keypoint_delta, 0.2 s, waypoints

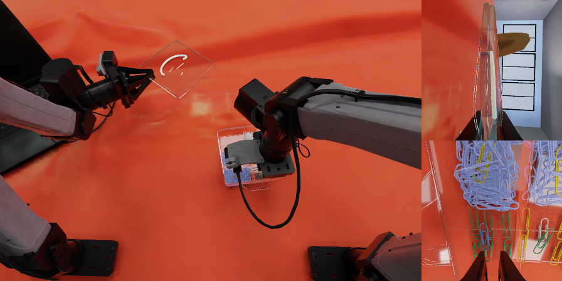R 125 519 153, 2 100 -10, -12 10 99, 12. L -165 451 376, 85 10 52, 8 -100 6, 14. Camera 565, -1 92 40, 100 1 0

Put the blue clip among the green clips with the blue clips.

R499508498499498490497501499 L500500500500505500500495500
